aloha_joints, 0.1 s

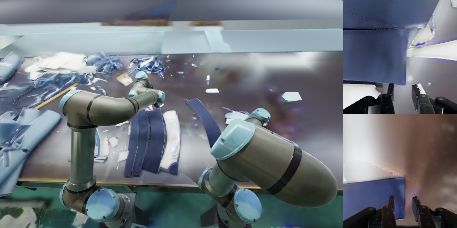R joints 50 -95 135 -121 -78 -130, 365 -356 73, 0 26 -97, -100 0 0, 31. L joints 71 -52 83 -130 -102 53, 722 141 73, 9 -24 -97, 95 31 1, 31. Camera -93 1 915, 65 2 -76, 1 -100 -2
[1.247, -0.912, 1.449, -2.273, -1.784, 0.927, 0.36, 0.881, -1.655, 2.357, -2.114, -1.363, -2.266, 0.36]

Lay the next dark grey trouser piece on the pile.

[1.261, -0.933, 1.484, -2.276, -1.794, 0.942, 0.35, 0.881, -1.655, 2.357, -2.114, -1.363, -2.266, 0.35]
